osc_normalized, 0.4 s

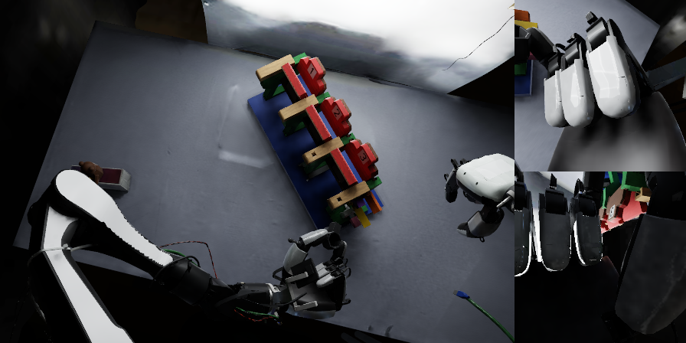R 384 -283 201, -42 46 -78, -89 -39 25, 45, tips 43 108 72, 47 37 78, 26 78 11, 41 75 -2, 54 74 -18. L 278 -71 176, 94 -6 -34, -21 -87 -44, 29, tips 39 -98 75, 40 -43 78, 23 -72 15, 36 -75 1, 52 -72 -12. Camera 174 47 985, 24 6 -97, 25 -97 0

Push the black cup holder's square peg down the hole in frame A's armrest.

[0.000, 0.000, 0.000, 0.000, 0.000, 0.000, -0.07, 0.000, 0.000, 0.000, 0.000, 0.000, 0.000, 0.000, 0.000, 0.000, 0.000, 0.000, 0.000, 0.000, 0.000, 0.000, 0.123, -0.108, 0.099, -0.245, -0.084, 0.357, 0.99, 0.000, 0.000, 0.000, 0.000, 0.000, 0.000, 0.000, 0.000, 0.000, 0.000, 0.000, 0.000, 0.000, 0.000, 0.000]
